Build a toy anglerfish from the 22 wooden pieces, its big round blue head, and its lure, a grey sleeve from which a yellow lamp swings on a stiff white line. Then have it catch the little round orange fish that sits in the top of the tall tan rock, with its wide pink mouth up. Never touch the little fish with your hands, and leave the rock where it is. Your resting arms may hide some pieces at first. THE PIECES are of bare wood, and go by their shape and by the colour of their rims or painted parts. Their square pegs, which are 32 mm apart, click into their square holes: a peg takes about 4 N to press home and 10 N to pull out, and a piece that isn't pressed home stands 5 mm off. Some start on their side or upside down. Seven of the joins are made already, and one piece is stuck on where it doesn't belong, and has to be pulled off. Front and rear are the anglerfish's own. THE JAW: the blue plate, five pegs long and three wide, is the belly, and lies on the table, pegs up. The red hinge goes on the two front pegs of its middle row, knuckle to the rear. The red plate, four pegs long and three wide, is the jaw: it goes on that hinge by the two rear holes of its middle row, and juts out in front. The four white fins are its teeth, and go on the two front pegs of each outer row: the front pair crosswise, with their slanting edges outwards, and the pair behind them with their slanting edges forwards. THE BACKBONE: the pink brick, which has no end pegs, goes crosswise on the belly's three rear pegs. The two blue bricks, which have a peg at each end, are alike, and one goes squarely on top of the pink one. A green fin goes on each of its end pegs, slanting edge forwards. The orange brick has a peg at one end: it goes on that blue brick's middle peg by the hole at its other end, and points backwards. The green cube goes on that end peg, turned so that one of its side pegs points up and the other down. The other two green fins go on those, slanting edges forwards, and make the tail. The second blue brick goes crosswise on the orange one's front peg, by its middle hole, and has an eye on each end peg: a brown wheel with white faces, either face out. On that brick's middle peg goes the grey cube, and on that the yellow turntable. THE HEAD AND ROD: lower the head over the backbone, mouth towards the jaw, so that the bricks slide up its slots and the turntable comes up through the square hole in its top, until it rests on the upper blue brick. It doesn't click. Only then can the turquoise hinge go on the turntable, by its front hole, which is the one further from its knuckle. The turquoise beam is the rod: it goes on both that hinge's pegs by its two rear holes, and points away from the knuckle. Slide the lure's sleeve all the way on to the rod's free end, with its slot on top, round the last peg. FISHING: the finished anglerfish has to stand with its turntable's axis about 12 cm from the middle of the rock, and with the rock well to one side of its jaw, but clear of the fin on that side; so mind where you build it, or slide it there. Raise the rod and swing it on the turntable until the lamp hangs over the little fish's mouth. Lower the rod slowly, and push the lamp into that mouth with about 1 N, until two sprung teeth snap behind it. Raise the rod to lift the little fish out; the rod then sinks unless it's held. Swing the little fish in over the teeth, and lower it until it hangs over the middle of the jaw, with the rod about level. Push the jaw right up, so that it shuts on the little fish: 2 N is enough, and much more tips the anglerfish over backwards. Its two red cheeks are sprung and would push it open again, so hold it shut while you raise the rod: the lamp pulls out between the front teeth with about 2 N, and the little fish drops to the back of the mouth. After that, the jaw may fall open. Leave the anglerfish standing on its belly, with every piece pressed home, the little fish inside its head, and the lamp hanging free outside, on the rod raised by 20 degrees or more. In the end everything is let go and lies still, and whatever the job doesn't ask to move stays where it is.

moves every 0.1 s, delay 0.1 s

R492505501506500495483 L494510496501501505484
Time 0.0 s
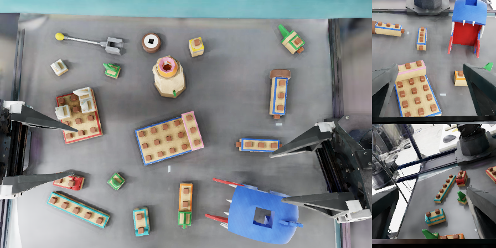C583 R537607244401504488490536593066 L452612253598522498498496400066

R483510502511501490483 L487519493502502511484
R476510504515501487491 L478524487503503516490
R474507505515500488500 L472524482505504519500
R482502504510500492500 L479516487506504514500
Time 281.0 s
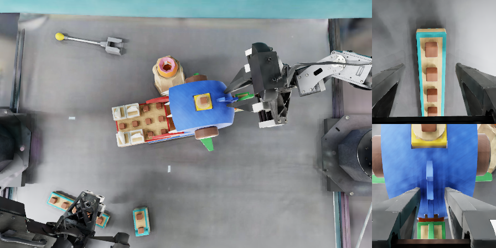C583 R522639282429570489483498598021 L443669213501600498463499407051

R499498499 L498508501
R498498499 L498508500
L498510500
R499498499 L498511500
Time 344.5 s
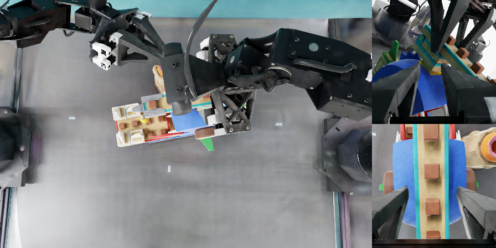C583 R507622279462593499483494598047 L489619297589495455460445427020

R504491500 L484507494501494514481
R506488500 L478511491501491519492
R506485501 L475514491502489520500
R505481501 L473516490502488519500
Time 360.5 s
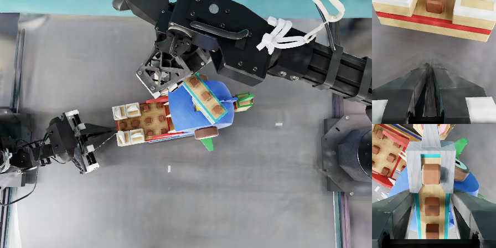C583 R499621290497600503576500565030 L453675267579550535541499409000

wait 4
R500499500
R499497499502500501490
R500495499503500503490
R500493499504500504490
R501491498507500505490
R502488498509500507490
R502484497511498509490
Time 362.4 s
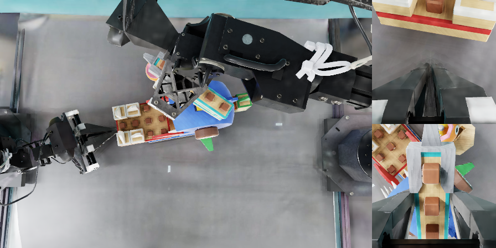C583 R496617286478597512548500587030 L453675267579550535541499409000

R494499486499477498490
R495500484499477497490
R496500483500477497490
R497500484500476498490
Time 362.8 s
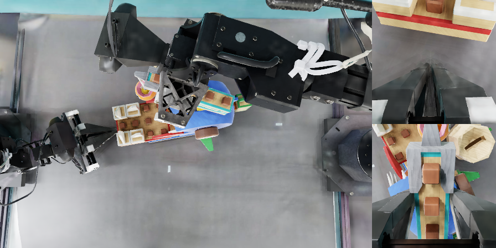C583 R495617282479598505522500598030 L453675267579550535541499409000

R499500484500476498490
R499501486500477496490
R499502489500478494490
R500502492500486495490
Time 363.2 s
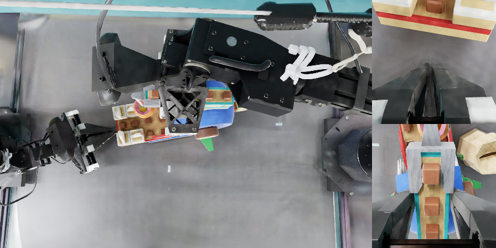C583 R494618278482598499492500600030 L453675267579550535541499409000

R499502495501493494490
R499503497501496493490
R499502498502497494490
R500501498502499495490
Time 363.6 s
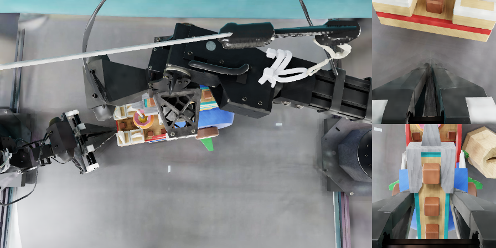C583 R494620276490599497483501598030 L453675267579550535541499409000

R499501498502499496490
R499501498501499496490
R499501499501500497490
R500498499
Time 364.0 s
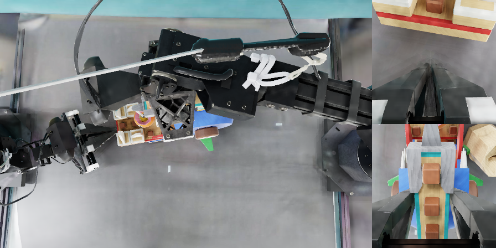C583 R493622276496600498481501598030 L453675267579550535541499409000

R500497499
R500496499
R500497499
R500496499
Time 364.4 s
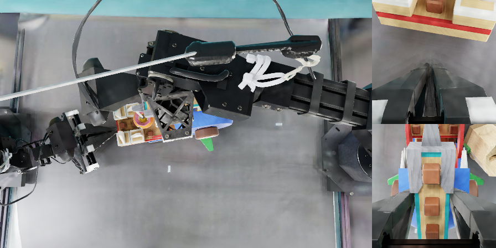C583 R493622276497600499481501598030 L453675267579550535541499409000

R500496499
R500497499
R500497499
R500497499
R500498499
hold
R500498499
R500498499
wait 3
R500498499
hold
L507501502500501499500
L513501504500502499500
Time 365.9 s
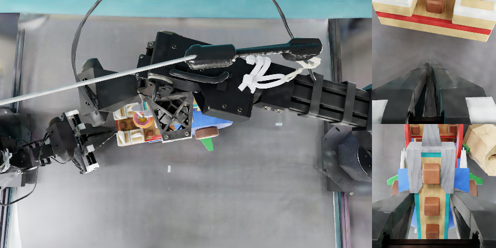C583 R493622276497600499482500598030 L453675267579550535541499409000

L518499506
L521498504
L516491501
L511483500
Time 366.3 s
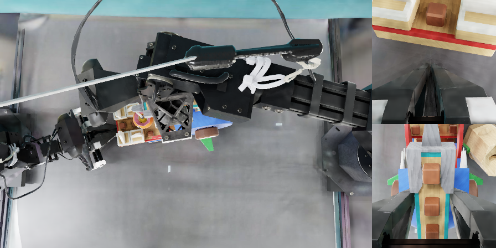C583 R493622276497600499482500598030 L457676269579551534540499408000

L508474500
L507469501
L507467501501499498500
L508467501
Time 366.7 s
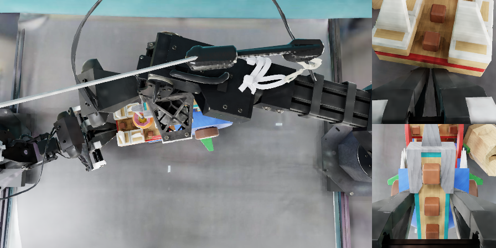C583 R493622276497600499481500598030 L459669269580550533539500408000

L512467500
L517466500
L520467500499500497500
L522468500499500497500
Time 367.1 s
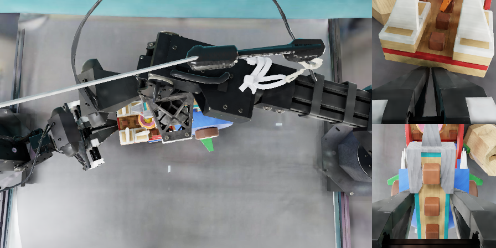C583 R493621276497600499482500598030 L460660270579551535540501408000

L524470501499500497500
L524472501499500497500
L525474502499500497500
L525476502499500496500
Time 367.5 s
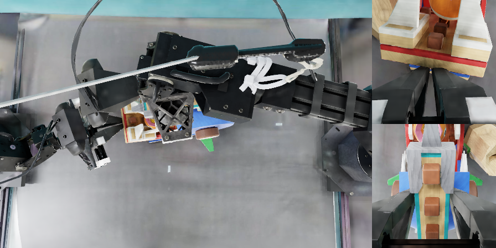C583 R493621276497600499482500598030 L466654271578552534540501408000

L524477502499500496500
L523479503500500496500
L520482502500500497500
L518484501
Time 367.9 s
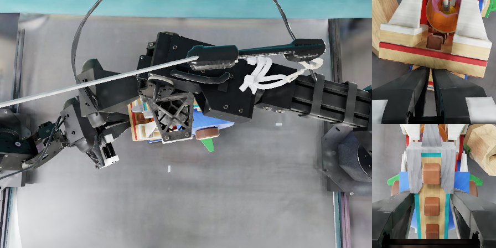C583 R493621276497600499482500598030 L471650272579552534540500408000

L517487501
L514488501
L511490500
L509491500
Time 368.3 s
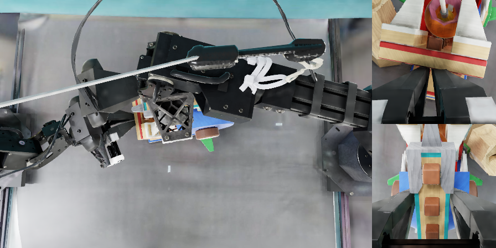C583 R493621276497600499482500598030 L474648272579551534540499408000

L508491500
L509490499
L509490499
L507492500
L504495499
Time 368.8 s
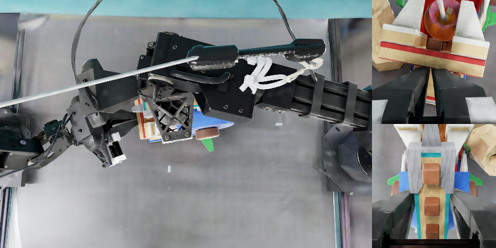C583 R493621276497600499482500598030 L475647272579551534540499408000

L502498500
hold
hold
hold
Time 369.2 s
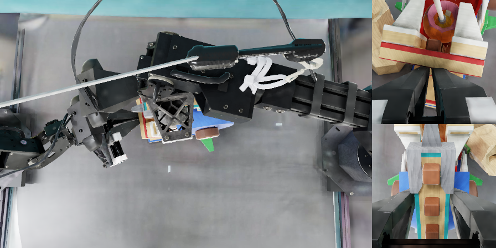C583 R493621276497600499482500598030 L476646272580550534540499408000

hold
L505498501
L510497502500501500500
L511497501
L508498502
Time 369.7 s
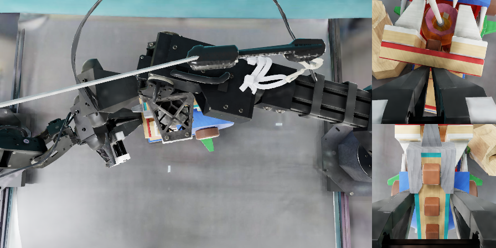C583 R493621276497600499482500598030 L478645272580549534539499408000

L504499501
L502499500
R499499500 L502498500
R499498500500500502490 L502499500
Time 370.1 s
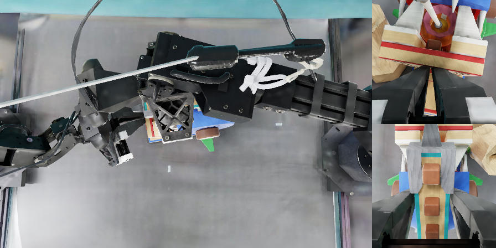C583 R493621276497600499482500598030 L479645273580550533539499408000

R500496500499500504490 L502499500
R500494500499500506490
R501491501498500510490 L501498500
R503490501498499512490 L501498500
R504488501497499515490 L501498500
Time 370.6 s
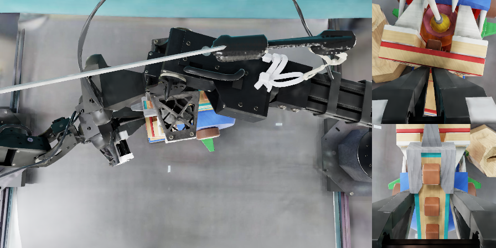C583 R494619276489599498482500598030 L479645273580550533539499408000

R505487502497500516490 L501498500
R506487502496500516490 L501498500
R506489503497500515490 L501498500
R505492504497500512490
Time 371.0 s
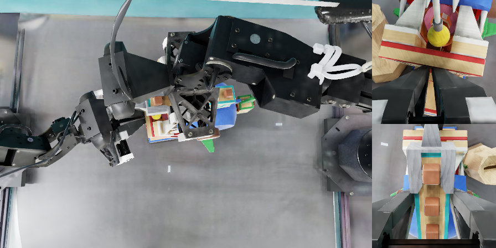C583 R495614275471596495481500598030 L479645273580550533539499408000

R504494504498500510490
R504495504498500509490
R504495504498501509490
R503495504498501508490
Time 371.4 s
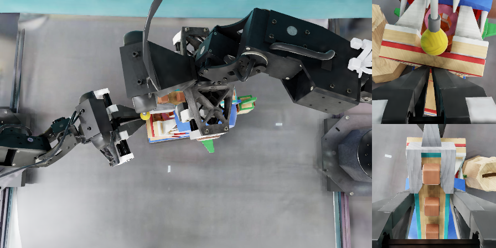C583 R496611276460591492481500598030 L479645273580550533539499408000

R503496504498501508490
R503498504499500506490
R502499505499500504490
R501501504
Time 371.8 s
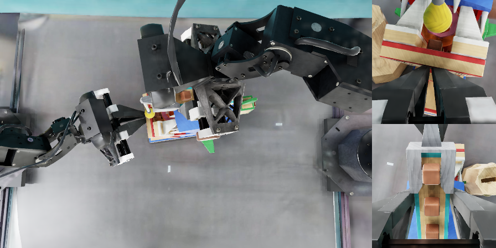C583 R498610276453588491481500598030 L479645273580550533539499408000

R500502505
R500502505
R500502504
R500502504
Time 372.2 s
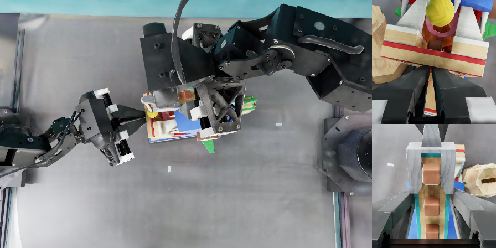C583 R498609276452587491481500598030 L479645273580550533539499408000

R499502504
R499502503
R499502502
hold
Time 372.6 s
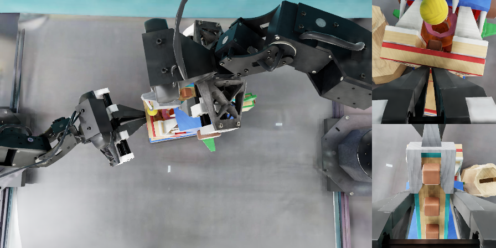C583 R498609277451587491481500598030 L479645273580550533539499408000

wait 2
L499501499
L497502498500499500500
L495503498
L493503498
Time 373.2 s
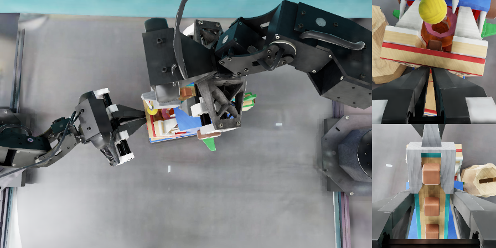C583 R498609277451587491481500598030 L479645273580549534539499408000

L492505498
L491506499
L491507499
L492507499
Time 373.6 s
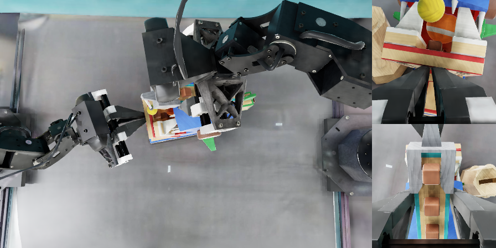C583 R498609277451587491481500598030 L479644272581548534540499408000

L493507500
L494508499
L494508499
L494507499
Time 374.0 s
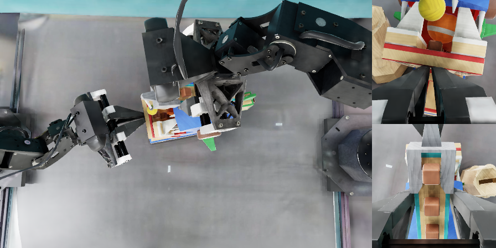C583 R498609277451587491481500598030 L478644272581548534540499408000

L496506500
L497504500
L498503500
L499502500
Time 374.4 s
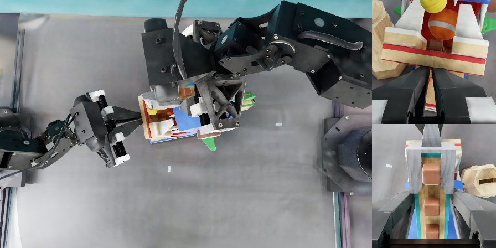C583 R498610277451587490481500598030 L477645272580549534540500408000

hold
hold
hold
hold
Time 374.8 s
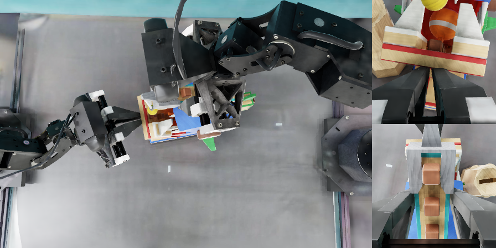C583 R498610277451587490481500598030 L477646272580549534540500408000

hold
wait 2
R500500499500500501520 L497502498
R500500499500500501520 L493504496500499501500
R501500500500501500517 L487507495
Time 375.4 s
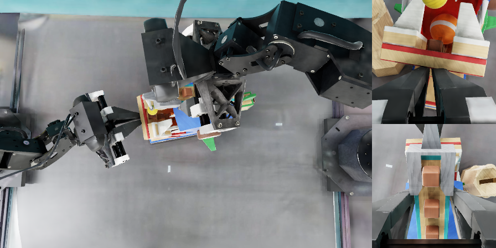C583 R497609277451587490481500598040 L476646272580550534540499408000

R502501500 L483509495
R502501500 L480514496
L478518496
L478523496
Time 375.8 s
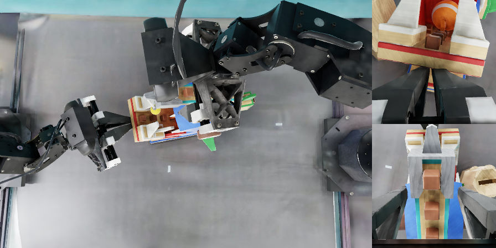C583 R497609277451587491481500598049 L470650270579550535541499409000

L478529496501501500500
L481533496
L484536496
L488537496
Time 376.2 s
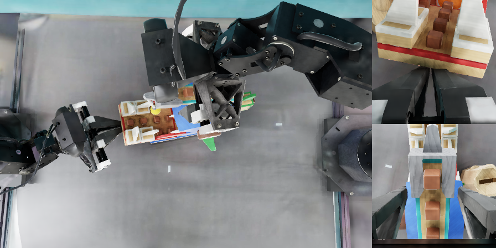C583 R497610277451587491482500598049 L464659269579550536542497409000

L490535497
L492526498
L490520499
L488517499
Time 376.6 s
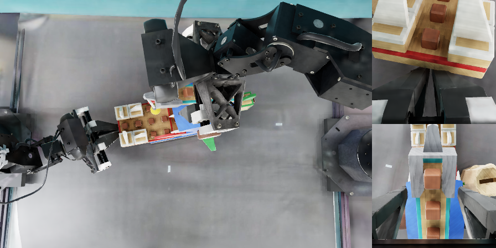C583 R498610277451587491482500598049 L461670268579549536542498409000

L487515499
L486511499
L486507499
L486506499
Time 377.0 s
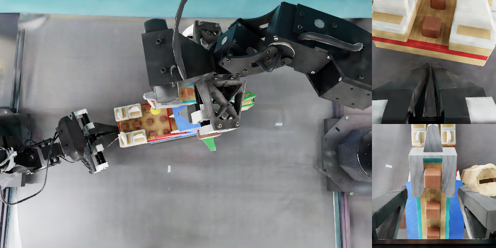C583 R498610277451587491482500598049 L459673268580549536542498409000

L486505499
L486505500
L486505500
L487505502
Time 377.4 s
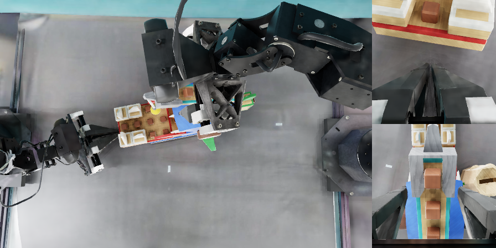C583 R498610277451587491482500598049 L456674266580549535541498409000

L490504502
L492503503
L494503503
L493503503
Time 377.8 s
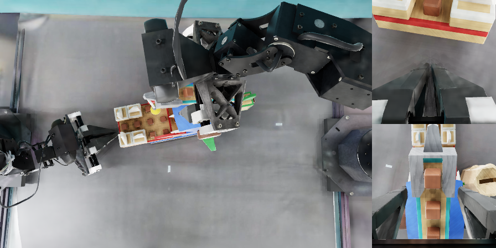C583 R498610277451587491482500598049 L454675266580549535541499409000

L495502502
L497501501
hold
hold
